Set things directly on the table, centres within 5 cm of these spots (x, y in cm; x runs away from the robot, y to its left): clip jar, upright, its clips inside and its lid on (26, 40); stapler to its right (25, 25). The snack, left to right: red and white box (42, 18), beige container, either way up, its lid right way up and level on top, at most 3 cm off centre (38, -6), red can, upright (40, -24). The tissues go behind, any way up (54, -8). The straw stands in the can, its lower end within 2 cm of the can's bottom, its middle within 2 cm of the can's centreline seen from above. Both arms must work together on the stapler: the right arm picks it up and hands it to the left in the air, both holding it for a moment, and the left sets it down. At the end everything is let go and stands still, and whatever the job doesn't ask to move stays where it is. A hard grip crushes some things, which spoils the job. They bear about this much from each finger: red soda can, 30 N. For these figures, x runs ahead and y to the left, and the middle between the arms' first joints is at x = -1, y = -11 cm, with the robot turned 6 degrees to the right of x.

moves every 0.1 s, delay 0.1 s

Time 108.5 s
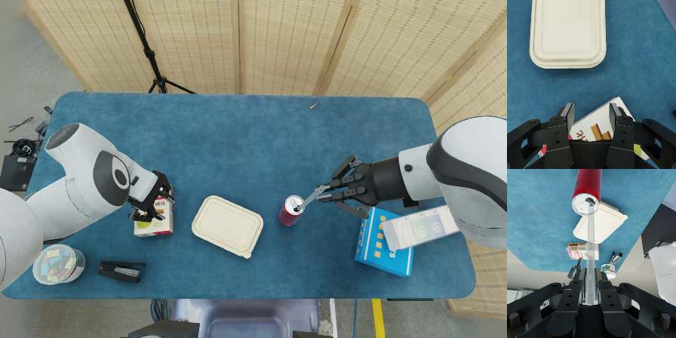C566 R538638298426567502503507400009e573548186 L443688304531594486458500409041e434549226

hold
R501502500
R501505500
R501506499
R501509499
R500510499
R500509499
R500509500
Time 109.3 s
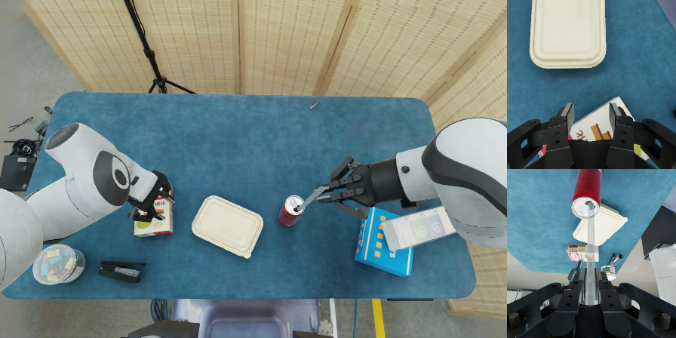C566 R538640298426567502503506400009e573548187 L443688304531594486458500409041e434549226

R500509500
R500510500
R500507499
R500508499
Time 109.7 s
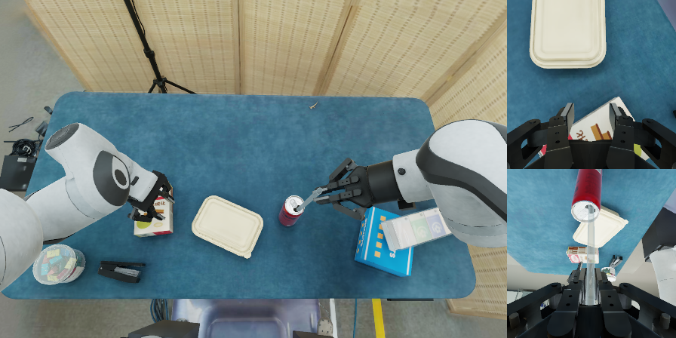C566 R538643298426568502503506400009e572548189 L443688304531594486458500409041e434549226

R500508500
R500509500
R500510500
R500510500
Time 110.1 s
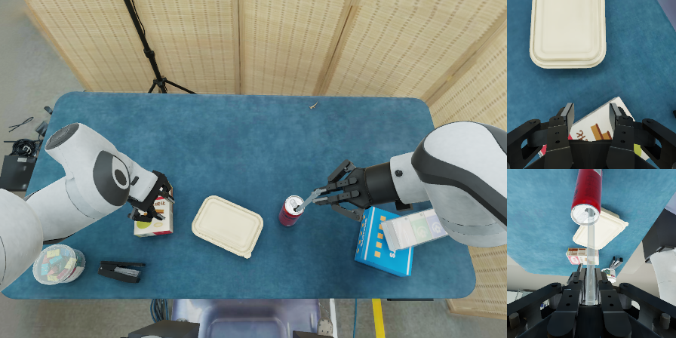C566 R538645298426568502503506400009e572548190 L443688304531594486458500409041e434549226

R500510500
R500510500
R500510499
R500511499
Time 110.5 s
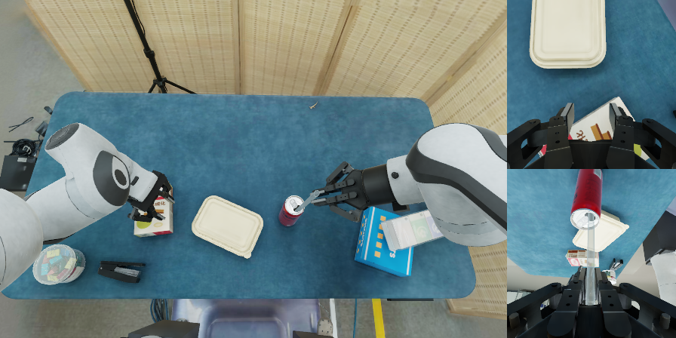C566 R538648298426568502503506400009e571547192 L443688304531594486458500409041e434549226

R500511499
R499511500
R499511500
R499509500
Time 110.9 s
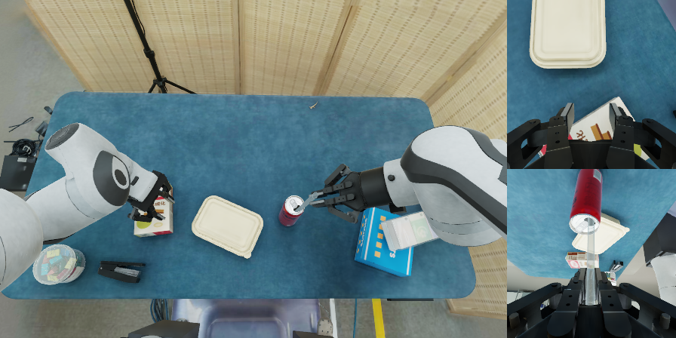C566 R537651298426567502503506400009e571547194 L443688304531594486458500409041e434549226

R500509500
R500509500
R500509500
R500510500
